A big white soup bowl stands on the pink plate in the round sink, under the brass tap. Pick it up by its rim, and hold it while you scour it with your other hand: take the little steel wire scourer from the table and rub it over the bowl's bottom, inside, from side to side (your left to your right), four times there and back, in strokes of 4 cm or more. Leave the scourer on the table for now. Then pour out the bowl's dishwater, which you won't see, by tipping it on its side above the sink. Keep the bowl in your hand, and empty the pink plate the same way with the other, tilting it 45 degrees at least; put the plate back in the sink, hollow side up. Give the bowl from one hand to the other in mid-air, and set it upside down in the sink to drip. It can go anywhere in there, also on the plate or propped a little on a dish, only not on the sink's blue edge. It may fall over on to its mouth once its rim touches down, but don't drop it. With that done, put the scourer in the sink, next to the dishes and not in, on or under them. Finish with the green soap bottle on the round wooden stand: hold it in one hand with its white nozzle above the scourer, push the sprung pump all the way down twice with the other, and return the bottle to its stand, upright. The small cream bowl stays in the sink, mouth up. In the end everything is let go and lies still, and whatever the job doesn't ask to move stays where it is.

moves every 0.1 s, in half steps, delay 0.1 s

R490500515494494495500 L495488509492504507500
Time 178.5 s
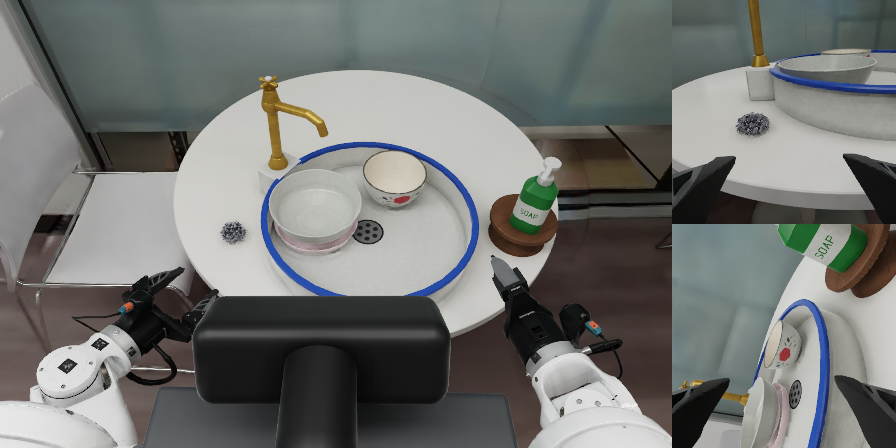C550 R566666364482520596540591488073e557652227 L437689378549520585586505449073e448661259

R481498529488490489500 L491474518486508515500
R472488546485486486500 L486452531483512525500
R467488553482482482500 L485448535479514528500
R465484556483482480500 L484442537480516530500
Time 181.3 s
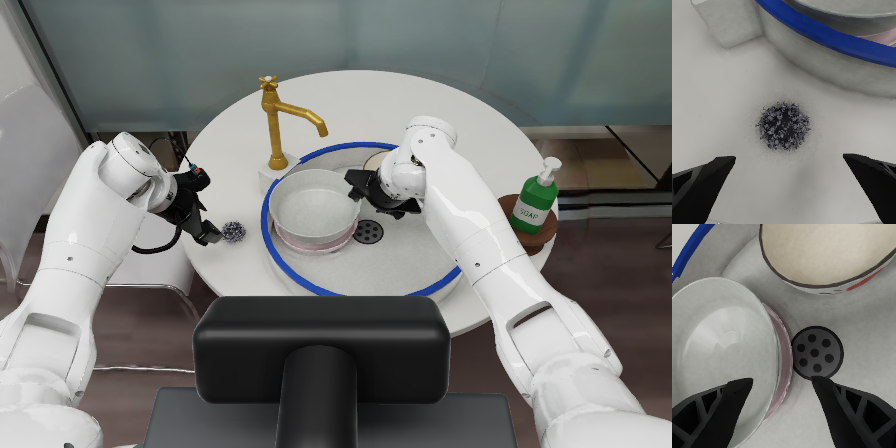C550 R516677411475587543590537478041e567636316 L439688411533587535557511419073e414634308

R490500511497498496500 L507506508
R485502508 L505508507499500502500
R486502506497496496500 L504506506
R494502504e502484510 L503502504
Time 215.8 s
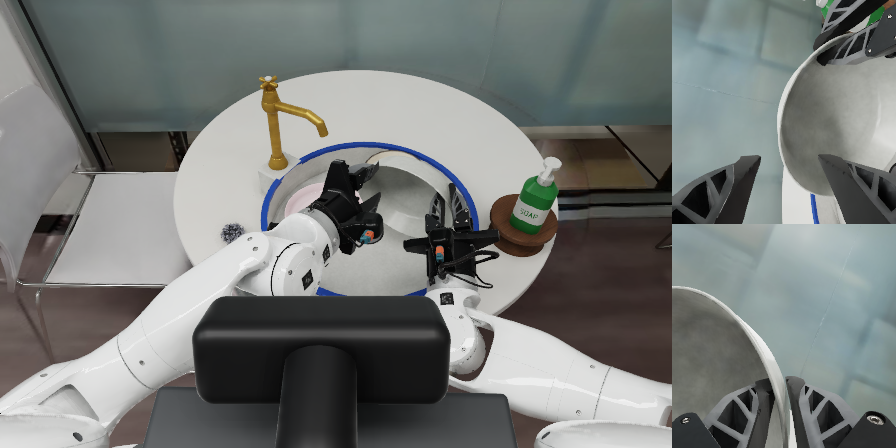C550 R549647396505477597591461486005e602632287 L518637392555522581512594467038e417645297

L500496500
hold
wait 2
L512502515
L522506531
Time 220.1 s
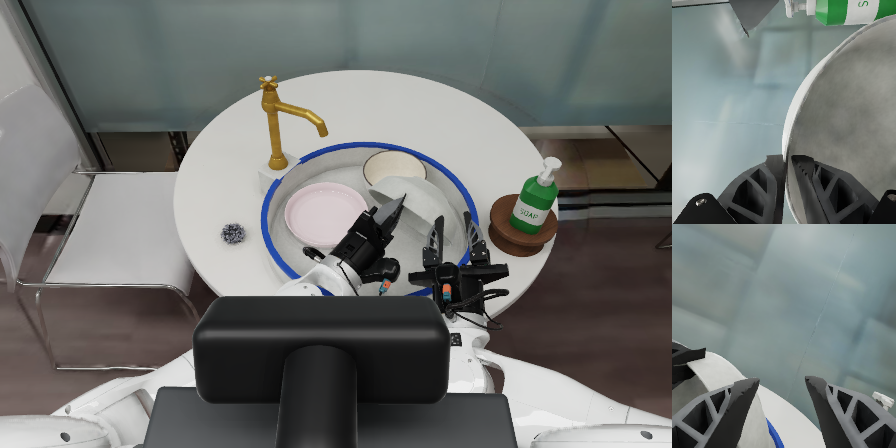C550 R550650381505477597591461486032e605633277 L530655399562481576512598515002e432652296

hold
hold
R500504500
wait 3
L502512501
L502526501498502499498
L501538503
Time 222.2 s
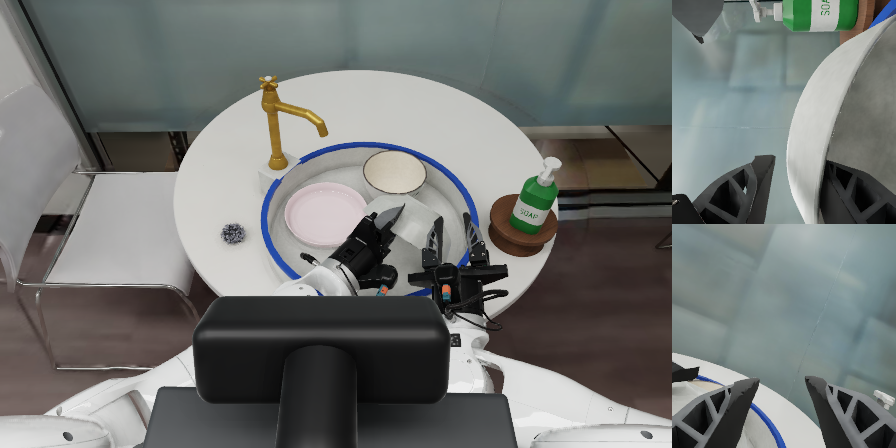C550 R549650381505477597591461486032e605633277 L530662398564500577501600499022e428650296

L490508493476500521510
L489514495476500521513
L491512495478500522508
L491514495478500522512
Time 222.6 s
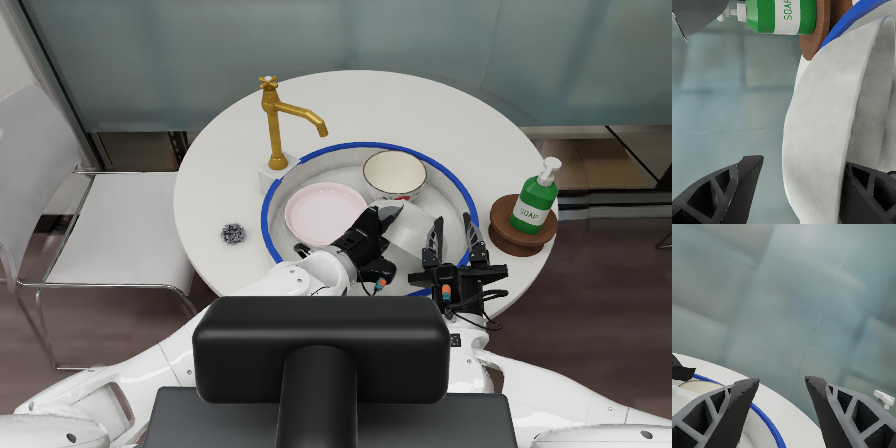C550 R549650381505477597591461486032e605633277 L528665396562524575485597481038e424647299

L493514496476500521509
L493516496476500521513
L494514499478500522509
L496516498478500522513e520486531
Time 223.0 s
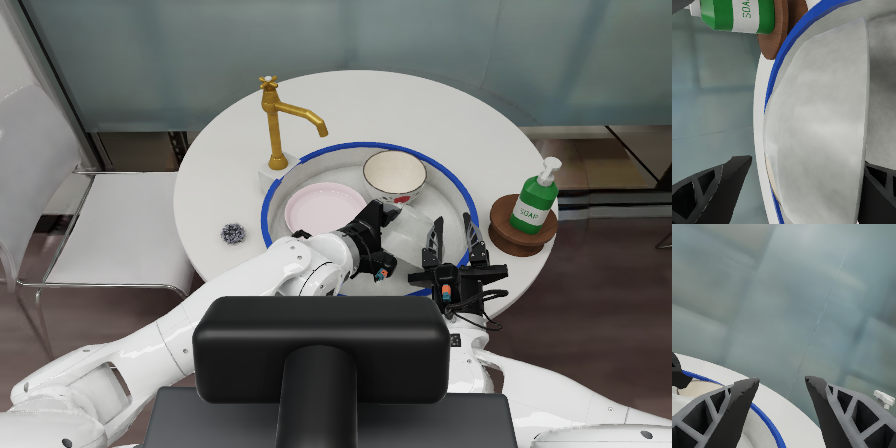C550 R549650381505477597591461486032e605633277 L527670395557547568470588465054e425644304

L498518499476500521509e527486531
L496520498476498521514
L496520498476500521510
L479516476487500513505
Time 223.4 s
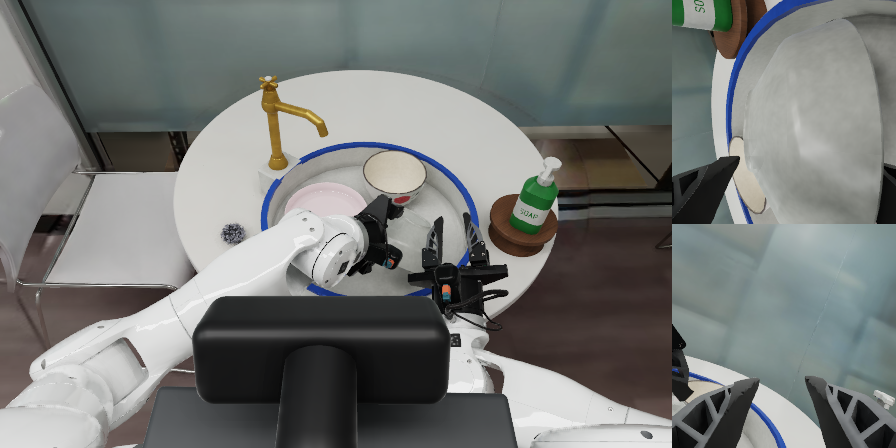C550 R549650381505477597591461486032e605633277 L526674394547566558457575450071e427641309

L461508458495500506500
L454516454
L453506456
L456498455
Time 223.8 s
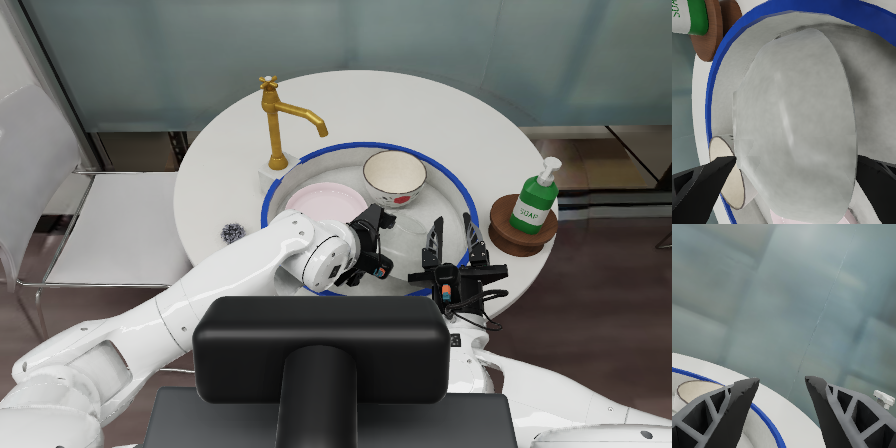C550 R549650381505477597591461486032e605633277 L519674386546568557455573449072e422640307

L458496459
L470500471
L468480470
L463456463
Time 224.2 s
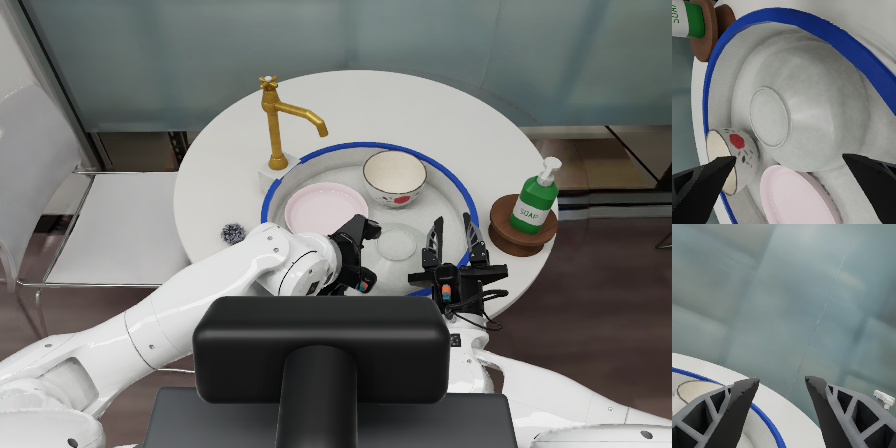C550 R549650381505477597591461486032e605633277 L513671379546569556455573448072e415639303

L473468477
L488494494e496504491
L494506499e503506495
L497506496
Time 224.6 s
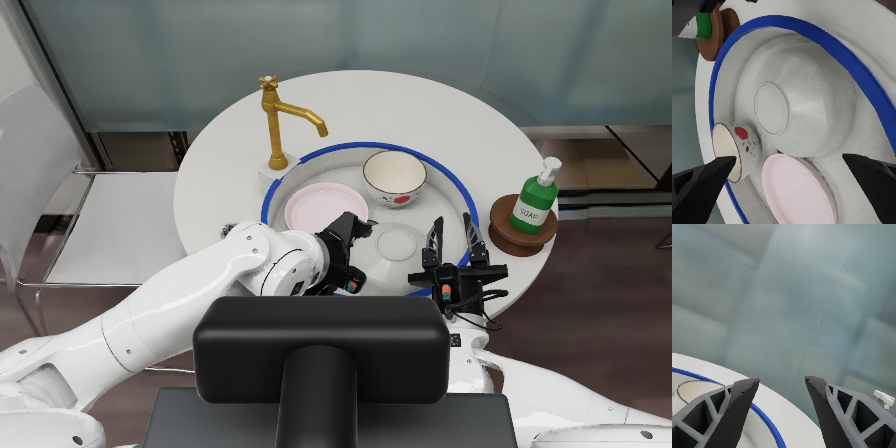C550 R549650381505477597591461486032e605633277 L510666376546568557455573449072e412638302

L496506498
L496506498
L496506498
L496506498
L496506498
L496506498
L498504499
hold
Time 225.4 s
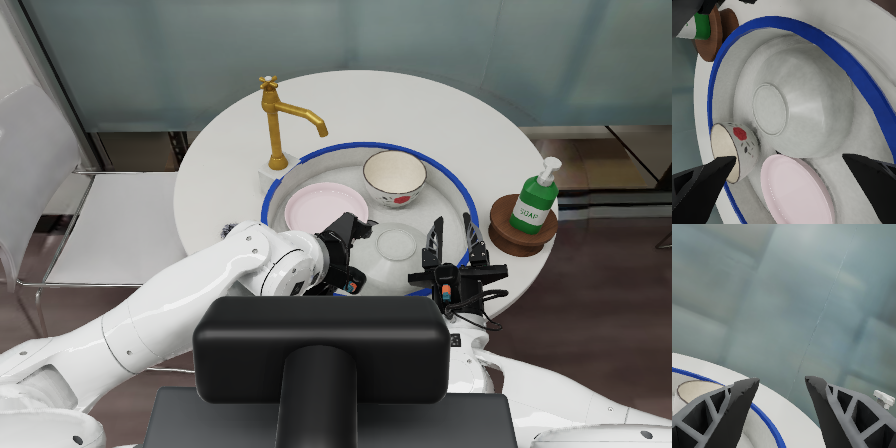C550 R549650381505477597591461486032e605633277 L510667376546569556455573448072e411638301

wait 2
L472502511497500505500
L444502521495502511500
L429498534495502515500
L426498534495502515500
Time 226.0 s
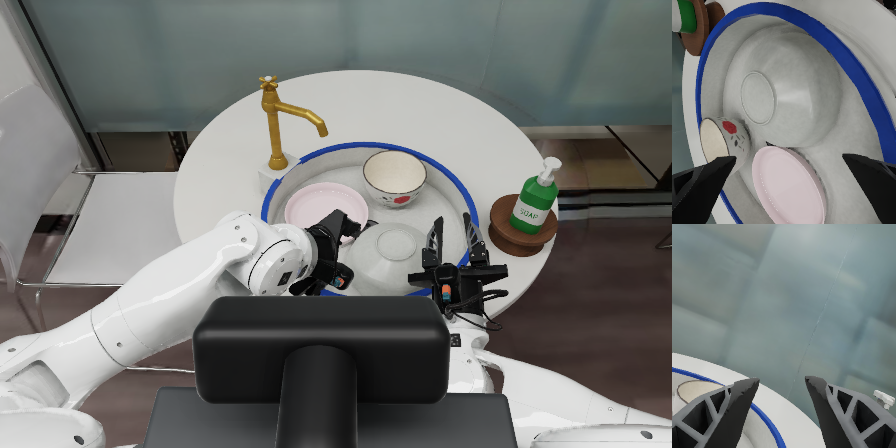C550 R549650381505477597591461486032e605633277 L502668379542574552449567446072e408635302

L432498533495502513500
L430498532495502513500
L430498532495502515500
L430498532495502515500
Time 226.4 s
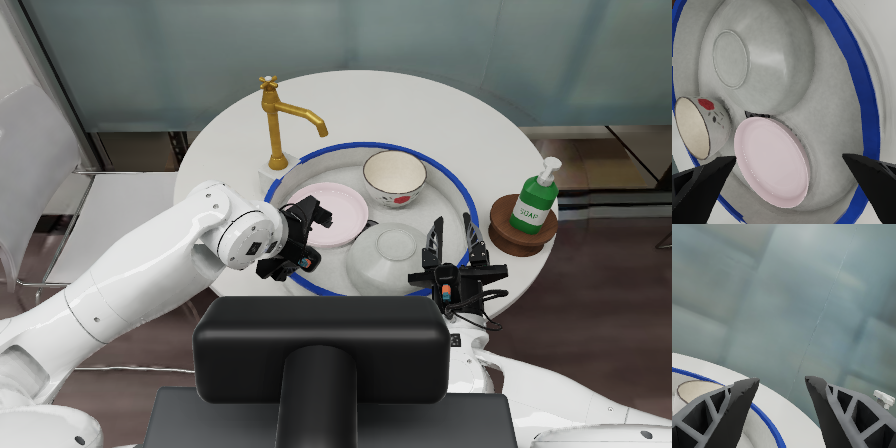C550 R549650381505477597591461486032e605633277 L488669384535580548441559445072e404630303

L434500534495502513500
L433504535495502515500
L434506534495502515500
L437510535495502515500
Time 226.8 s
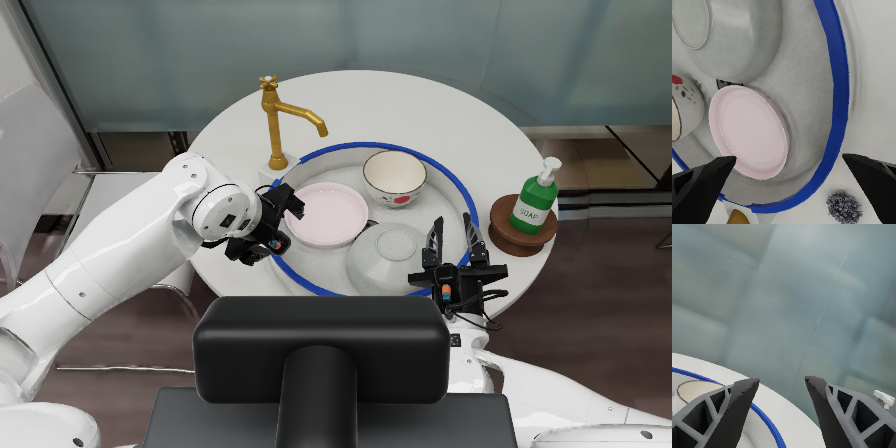C550 R549650381505477597591461486032e605633277 L475670390528586543434550444072e402626305

L439518536493504519500
L443520536491504518500
L451524540492504516500
L451528540494504517500
